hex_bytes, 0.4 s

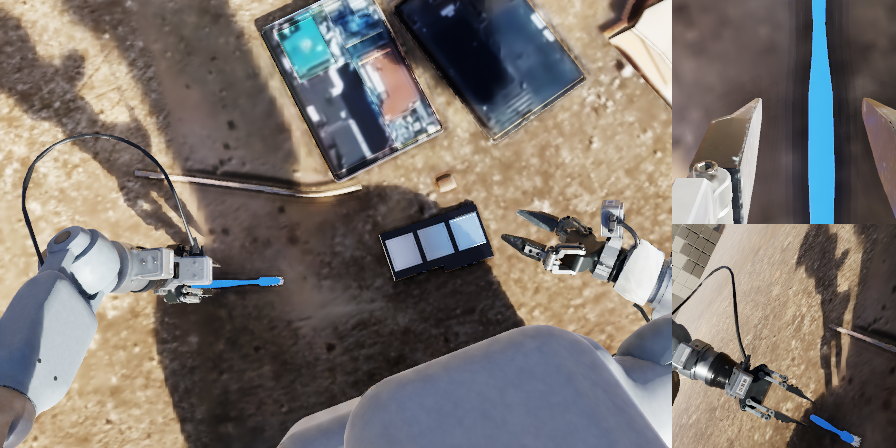R 241 1154 188, -90 19 40, 38 80 47, 101. L -201 1400 136, 50 87 2, 4 0 -100, 40. Camera 1452, 0 99 16, 100 0 0

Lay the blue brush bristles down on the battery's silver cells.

8008008008008008000007EA8178528008008009BF
